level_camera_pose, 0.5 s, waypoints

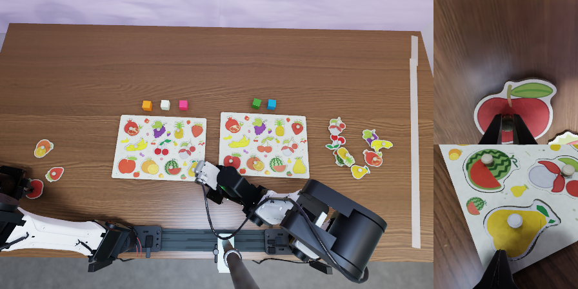R -37 776 125, -70 61 37, 46 -2 89, 0. L -566 772 86, 1 100 -1, 19 1 98, 11. Camera 795, 1 96 29, 100 -1 0
R491694281430561537546498589000 L359693271501600499519501598011

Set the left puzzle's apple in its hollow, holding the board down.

R493698279434568533545500589000 L378681278500600500551500586003
